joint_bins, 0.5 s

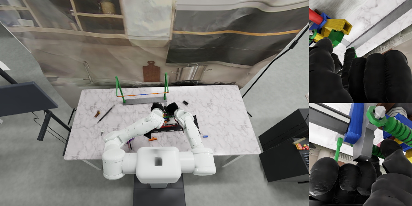R joints -85 -73 75 -109 -72 -14 38, 472 -79 164, -3 52 -85, -99 -11 -3, 20, tips 5 -147 196, -6 -162 186, -12 -132 120, 20 -127 119, 24 -145 107. L joints 49 -72 -28 -112 89 29 -79, 440 -16 220, 3 -20 -98, 99 15 0, 30, tips -15 137 210, -8 170 194, -15 134 118, 3 130 110, 11 131 104. Camera -185 2 1382, 52 1 -85, -2 -100 -2

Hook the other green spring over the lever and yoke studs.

128 128 128 128 128 128 128 59 127 129 128 128 128 128 128 128 128 128 128 128 128 128 128 137 123 120 128 135 119 128 86 128 128 128 128 128 128 128 128 128 128 128 128 128 128 128
